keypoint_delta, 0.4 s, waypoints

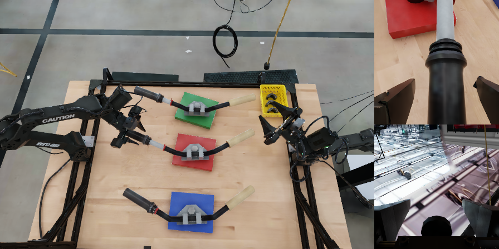R 284 792 404, -67 -22 71, -71 -8 -70, 80. L -199 927 360, 59 77 -26, -39 0 -92, 57. Camera 1036, -1 91 41, 100 1 0

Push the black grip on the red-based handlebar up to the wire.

R500500500500500500500500500 L501508500500500504497500495
